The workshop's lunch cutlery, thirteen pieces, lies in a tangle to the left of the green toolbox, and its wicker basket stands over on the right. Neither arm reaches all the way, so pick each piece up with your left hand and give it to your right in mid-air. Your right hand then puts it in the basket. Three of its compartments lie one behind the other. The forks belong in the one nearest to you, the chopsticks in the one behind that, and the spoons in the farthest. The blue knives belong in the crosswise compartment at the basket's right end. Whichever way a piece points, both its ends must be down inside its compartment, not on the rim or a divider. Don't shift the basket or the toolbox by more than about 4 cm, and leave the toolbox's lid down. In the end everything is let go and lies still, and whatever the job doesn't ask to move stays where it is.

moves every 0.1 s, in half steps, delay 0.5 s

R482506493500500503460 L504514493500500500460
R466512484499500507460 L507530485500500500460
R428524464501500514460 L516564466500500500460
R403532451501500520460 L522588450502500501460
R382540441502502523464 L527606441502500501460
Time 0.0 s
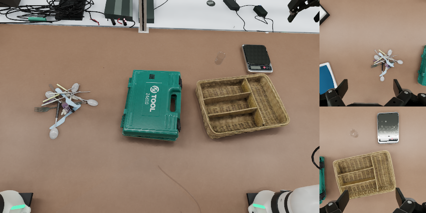C563 R628617392503600498600497504090e630563275 L369593385505600501600495506091e375553272

R384542442500502524474 L526606443502500501467
R384542445500502524484 L526604446502500501476
R385542443500502524494 L526606446502498501485
R382540444502500523500 L526606443502498501495
R384540442500500524500 L524604444
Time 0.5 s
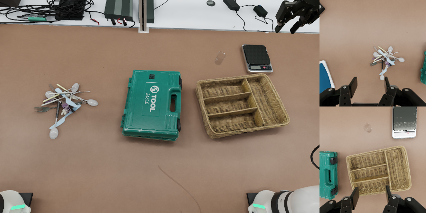C563 R611622384491600497600509504051e629561268 L372607377504600500600496506054e377551263

R382540444500502524500 L524604444
R384540445500502524500 L527604444
R382540444503502524500 L527604444502500501500
R382538444502502525500 L526604446
R385540443500502524500 L526604446500500503500
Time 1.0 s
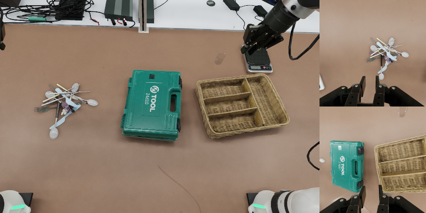C563 R580633369470595497595530504029e627559255 L378635363503600500600497506024e380549248

R385540446500500524500 L524602444
R381538448502500525500 L526602446
R381540448502502525500 L527606447
R394536454500502521500 L522596453
R408532460500502518500 L522584459502500501500
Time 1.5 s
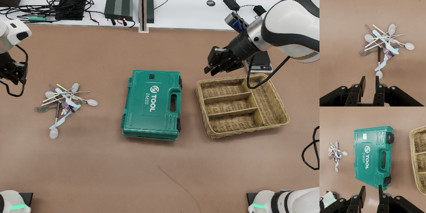C563 R545645352448585497585552503029e626559249 L386665346501600499600499506024e381549244

R439518476501500514500 L514552475
R462512486502500510500 L509534484
R487502497 L501510496
R494500500 L500504497
hold
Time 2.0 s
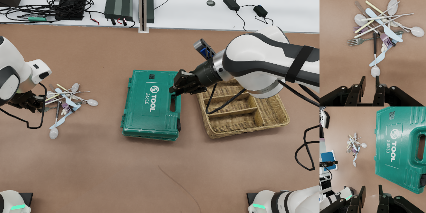C563 R519653339433574497574567502029e623559251 L391688334501600499600499505024e382549248

hold
L498512517500500497500
L494522534501500493500
L487544560500500484500
L483554575500500479500
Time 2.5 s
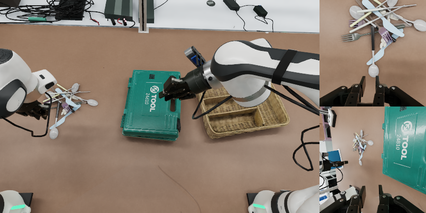C563 R512656336429570497570571502029e621560254 L393695331500600500600500505024e382550253

L489564577501500477500
L494568571503500479500
L505570544502500486500
L508570525499500492500
L512548510
L508530507
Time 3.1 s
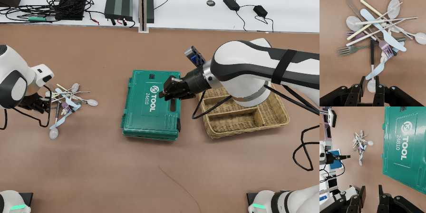C563 R512656337429570497570571503029e621560254 L390704343512599500599488506024e381552269

L502508501
hold
hold
hold
hold
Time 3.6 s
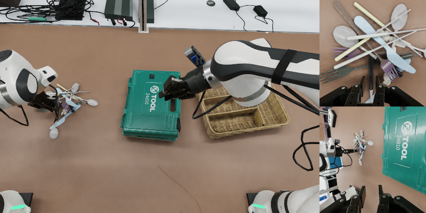C563 R512656337429570497570571503029e621560254 L391720352521598500598479506025e378561291

hold
L500506500
L500512500
L500512500
L502512501
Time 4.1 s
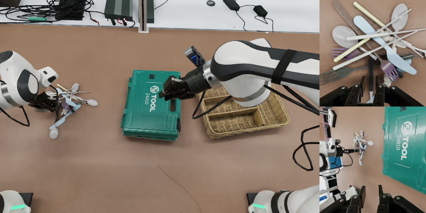C563 R511656337429570497570571503029e621560254 L391720352521598501598479506025e378562292

L502510501
L502510501
L502510501
L502506501
L502506501
L502506501
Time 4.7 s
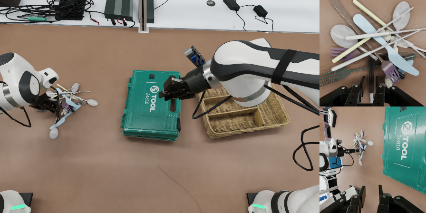C563 R511656337429570497570571503029e621560254 L391723351521598501598479506025e378563293

L502506501
L502504501
L502504501
L502504501
L502504501
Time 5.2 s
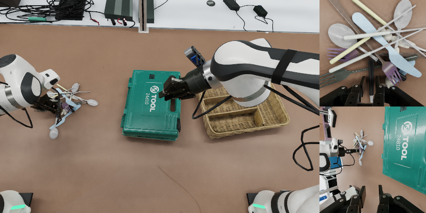C563 R511656337429570497570571503029e621560254 L392724351521598501598479506025e378564295

L502504501
L502504501
L500500500
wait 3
L500500500500500500476
L500500500500500500476
L500500500500500500480
L499500502500500500489
L500480500500500500490
L500462500500500500490
L500414497500500500490
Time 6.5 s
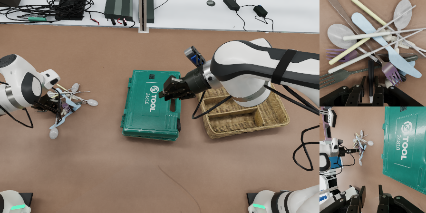C563 R511656337429570497570571503029e621560254 L392725352521598501598479506016e378564295

L498384496
L504362493498500496490
L509364492496500489490
L539380494499502483490
L568394498500502482490
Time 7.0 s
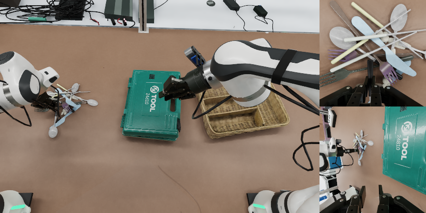C563 R511656337429570497570571503029e621560254 L392719352521598501598479506010e378561290

L608430498497502482490
L623456498497500482490
L632478500499500483490
L632484500499500483490
L633486501499500483490
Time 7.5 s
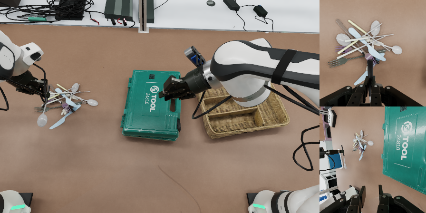C563 R511656337429570497570571503029e621560254 L398686352530595501595470505010e380551263

L632488506500500482490
L632486503500500482490
L633484501499502483490
L632484503500502484490
L632486506499500483490
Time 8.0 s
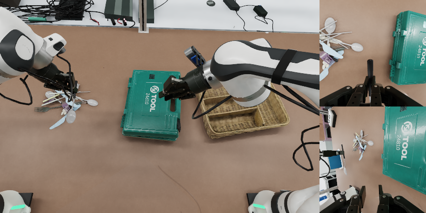C563 R511656337429570497570571503029e621560254 L431676352545589499589455504010e383550260

L632486503500500482490
L632484503500500482490
L619486502500500484490
L607490502499500486490
L570492505499500492490
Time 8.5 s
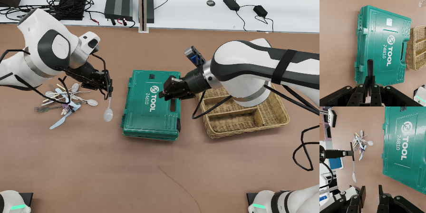C563 R511656337429570497570571503029e621560254 L466672352559581498581441503010e388553269

L541494504500500494490
L514496502
L506498500
hold
hold
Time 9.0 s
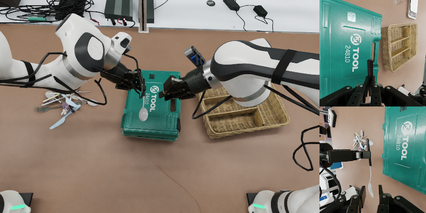C563 R511656337429570497570571503029e621560254 L497669352570572497572430502010e394558280

hold
R492510509498500499495
R484522518497500497495
R468540525496498499500
R458550527494498500500
R457544516
R462534507
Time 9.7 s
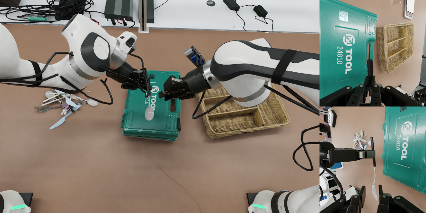C563 R511656337429570497570571503029e620560255 L501668353571570497570429503010e395559282

R476516498
R486510498
R496504502
hold
hold
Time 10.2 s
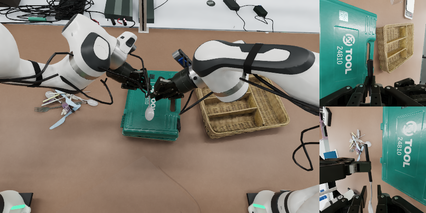C563 R502667342429571494571571501024e614563268 L501668353571570497571429503010e395559282

hold
hold
R502498501500500500475
R502498501500500500475
R500500500500500500478
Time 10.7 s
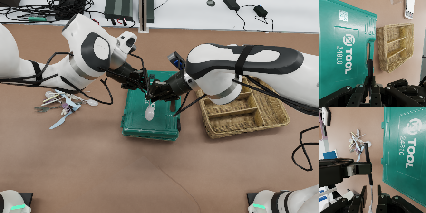C563 R500669341429571494571571501024e612564270 L501668353571570497571429503010e395559282

R500500500500500500488
hold
hold
hold
hold
L500500500500500500516
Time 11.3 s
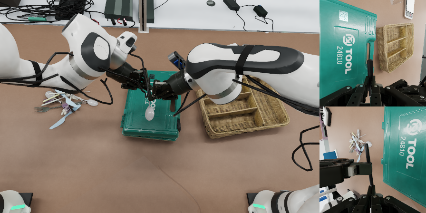C563 R500669342429571494571571501003e612564270 L501668353571570497571429503010e395559282

L500500500500500500516
L486488501500500500516
L473474501500500500507
R516500506 L433452501502506504500
R534500513 L405442500505510507500
R572502530494512492497 L377474502508522515500
R595502540489526485497 L371512502513532519500
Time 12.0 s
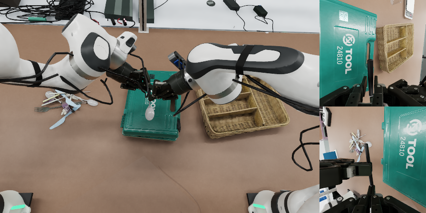C563 R500669342429571494571571501002e612564270 L501668353571571497571429503023e394559281

R609506541487538478497 L376544506513534522500
R608508540484544476498 L376542509513534522500
R611516543482546474497 L375540504514534523500
R610518547482546474498 L374540505514534520500
R610524547484546476498 L374544505514534520500
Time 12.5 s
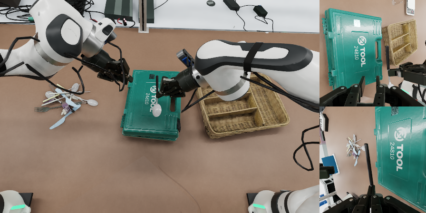C563 R510669347431573497573568493002e615563268 L478659353564576494576435490026e388553269

R607526545482546474498 L374542508513534522500
R607530542482546474498 L377540508514534523500
R607534545482546474498 L376542506516534522500
R602542543482546474498 L373544507516534522500
R603544546482546474498 L373544507516534522500
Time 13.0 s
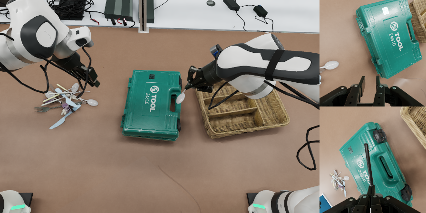C563 R540673359450586510574548452002e620561262 L445670356544589487578455457026e385552266

R601546548482546474498 L375542511516534522500
R600548546481544476498 L374542508516534522500
R585548542484540478498 L386538507513530519500
R574544537486536480498 L401534507511526518500
R547528522492524485498 L437522506508518512500
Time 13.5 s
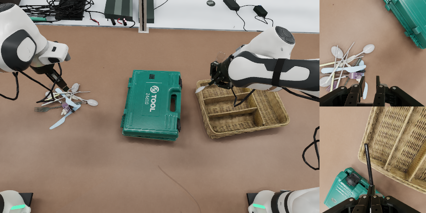C563 R568682370476596511552523418002e622561267 L411682358521597489567478429026e382551263

R529514515495514490498 L459516504505512507500
R509502508498506496498 L486506504502506501500
R503500503 L495504503
hold
hold
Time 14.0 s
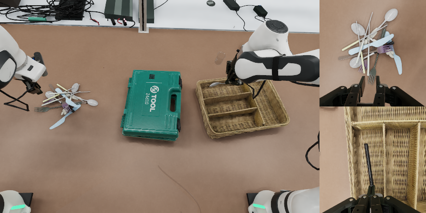C563 R593695381499600501519501402002e623565280 L381692360501600499546499411026e379551264

hold
hold
hold
hold
hold
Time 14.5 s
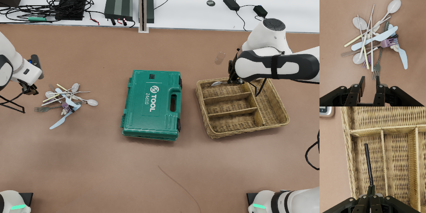C563 R594695381500600500516500401002e623566282 L379692360500600499544499410026e379551265

hold
R499522504 L513516506500500500491
R498544509500504497498 L525532514500500500491
R498572511 L543562524500500500494
R498582509 L549580529
R500570506 L537584521
R502554504 L519578514
R499530502 L499550507
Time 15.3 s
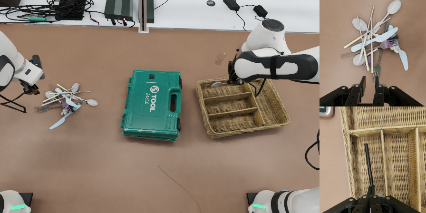C563 R594698381501600500516499401002e623567284 L381694361500600499544499410020e379552268

R499518502 L499530504
R499506502 L499508502
hold
hold
hold
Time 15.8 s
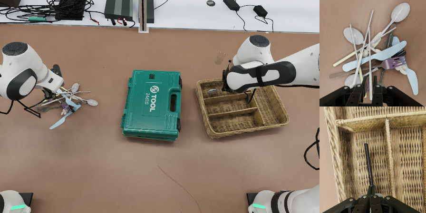C563 R594716383502600500515499401002e621574295 L389714365501600499544499410017e378559288

hold
hold
hold
hold
R500502500 L500506500
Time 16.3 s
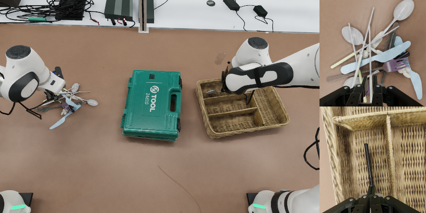C563 R594717383502600500515500401002e621575296 L389716366501600499544499410017e378561291

R500506500 L499512502
R500506500 L499512502
R500504500 L500512503
R500502500 L500512503
R500504500 L503512503
R500506500 L502512504
R499506502 L500508503
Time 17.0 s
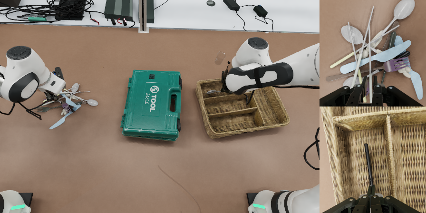C563 R594718383502600500515500401002e621575296 L389717365500600499544499410017e378562292

R499506502 L499508502
R500506503 L502508501
R500506503 L502508501
R500504503 L502506501
L500504503
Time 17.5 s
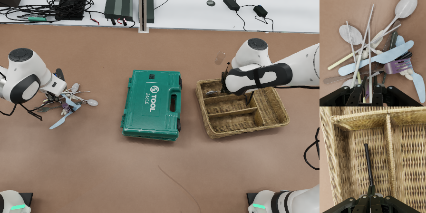C563 R594718383502600500515500401002e620575297 L389720365500600499544499410017e378563294

hold
hold
hold
hold
hold
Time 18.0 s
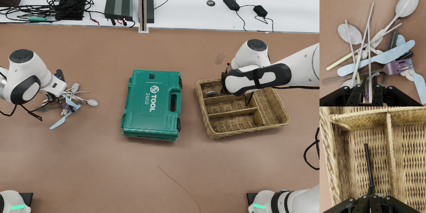C563 R594719383502600500514500401002e620576298 L389721366500600499544499410017e378564295

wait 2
R500500500500500500514 L500500500500500500483
R500500500500500500510 L500500500500500500483
R500500500500500500509 L500500500500500500487
L502500501500500500495
R500482500 L500480500500500500495
R498466499 L500460500500500500495
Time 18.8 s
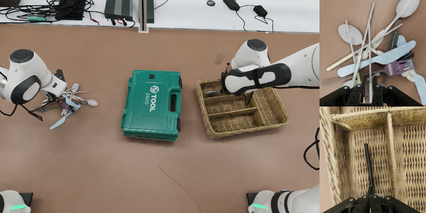C563 R594719383502600500515500401003e620576298 L389721366500600499544499410015e378564295

R500422497 L498412496
R500394494 L500380494
R497376492505484510500 L510362488494488492495
R494378492510470516500 L524364484487476484495
R480390480514464520500 L563390475484472478495
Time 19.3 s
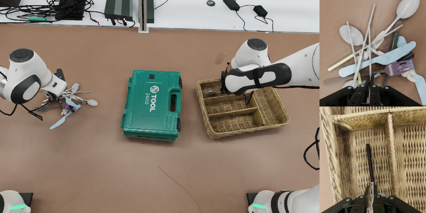C563 R594718383502600500514500401012e621575296 L389719366500600500544500410006e378563292

R462392470514460520500 L593408469486470477495
R429410454516458522500 L623450458487470478495
R418428448514460523500 L629470455487470478495
R405458442516460522500 L631486455484468478495
R401470441516458522500 L633484459486468477495
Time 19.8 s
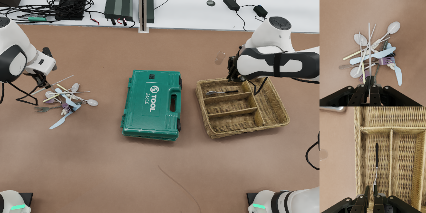C563 R593689383495600506529507404012e624565278 L393688365507600496555492417006e380552269

R399478439516460522500 L633484459487468478495
R399476439517460523500 L633486456487468478495
R399476439519460521500 L633486456487468478495
R399478439516460522500 L632486460487468478495
R398478441516460522500 L633486462487468478495
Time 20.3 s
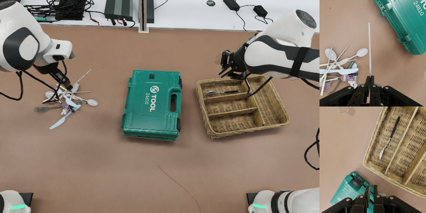C563 R572669372472595513560528425012e625560259 L425676354529595489573470438006e384551260

R399478442516460522500 L633486459487468478495
R398478441516460522500 L633484459488468477495
R398478444516460522500 L632484460490468478495
R410480451514464520500 L618486464490472481495
R420482458514470517500 L606490469490476484495
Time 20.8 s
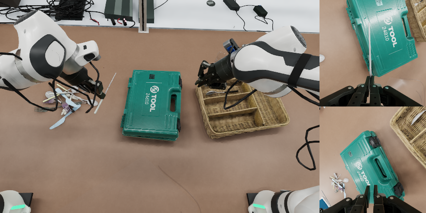C563 R544663355450586511576550458012e625559252 L460672343550586490580449467006e387551261

R448488471508480512500 L568492482492484488495
R468494483505488507500 L545496488497490492495
R490500497503494503500 L515496497500494497495
L507498498
hold
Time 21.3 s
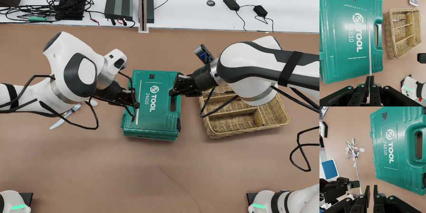C563 R518657340433574500574567494012e623559253 L493668333567574498574433496006e391553264

hold
hold
R492512509500500500511
R484522518500500500511
R464540527502500501509
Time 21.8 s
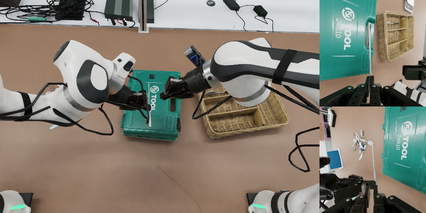C563 R511655337429571497571571503012e621560255 L501667331570571501571430503006e394554267

R452548528
R453546515
R462534507
R477516502
R486510501
